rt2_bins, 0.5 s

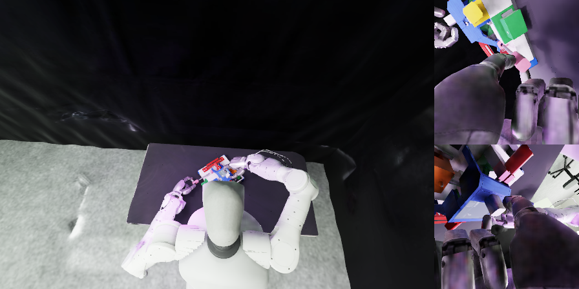R 442 -24 141, -34 39 -85, -74 -67 -1, 32, tips -40 -74 200, -36 -112 198, -18 -75 99, 1 -78 91, 19 -87 80. L 402 194 59, 44 -77 -47, 72 61 -32, 15, tips -40 84 194, -40 108 195, -17 75 101, 3 76 93, 21 82 84. Camera -86 36 1324, 53 2 -85, 8 -100 2

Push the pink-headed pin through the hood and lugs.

0 126 130 124 128 128 128 162 128 128 128 128 128 128 128 128 128 128 128 128 128 128 128 128 128 128 128 128 128 234 128 128 128 128 128 128 128 128 128 128 128 128 128 128 128
